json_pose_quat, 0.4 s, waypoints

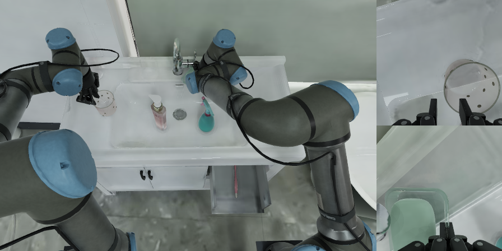R 776 -85 4, 16 22 -96, -58 -77 -27, 3. L 597 346 120, 0 0 -100, 97 -26 0, 29. Camera 36 0 972, 46 -2 -89, -2 -100 1
{"right": {"position": [0.776, -0.085, 0.004], "rotation": [0.128, -0.941, 0.311, -0.041], "gripper": 0.003}, "left": {"position": [0.597, 0.346, 0.120], "rotation": [0.002, -0.793, -0.609, 0.001], "gripper": 0.029}}

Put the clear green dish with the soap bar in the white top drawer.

{"right": {"position": [0.729, -0.103, 0.023], "rotation": [0.107, -0.940, 0.323, -0.035], "gripper": 0.000}, "left": {"gripper": 0.030}}
